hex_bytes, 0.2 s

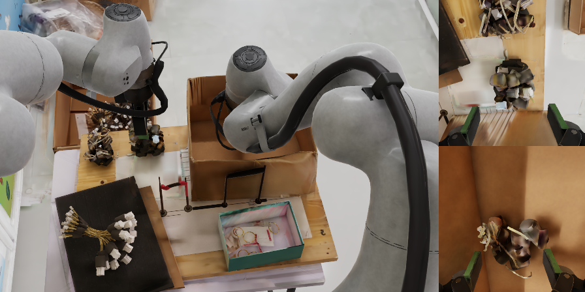R 52 1086 836, -2 97 23, 9 23 -97, 78. L -182 1003 791, 0 100 0, -6 0 100, 85. Camera 1120, 0 81 58, 100 0 0

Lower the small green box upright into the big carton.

7F47F96438078027FB186800800800800800800000
